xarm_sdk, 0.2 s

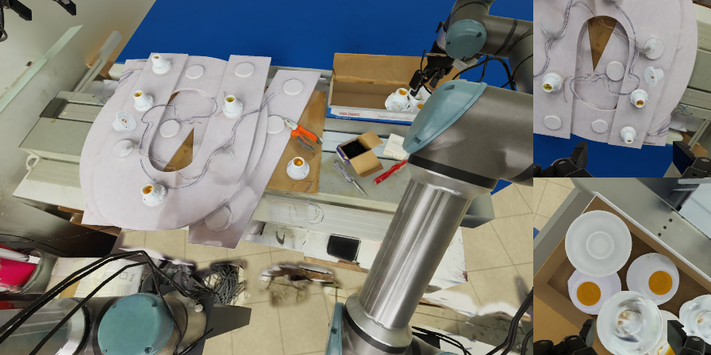R 817 -364 68, -1 0 -100, -58 81 0, 77. L 521 526 484, 41 9 -91, -22 98 0, 88. Camera 78 -7 752, 44 15 -89, 17 -98 -8
right.set_servo_cartesian([816.7, -364.4, 68.2, 179.8, -0.5, -144.3])
right.set_gripper_position(743)
left.set_servo_cartesian([521.1, 526.2, 483.9, -180.0, 24.8, -167.2])
left.set_gripper_position(849)

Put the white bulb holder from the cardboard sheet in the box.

right.set_servo_cartesian([817.7, -364.2, 92.5, 179.9, -0.1, -144.3])
right.set_gripper_position(850)
left.set_gripper_position(850)
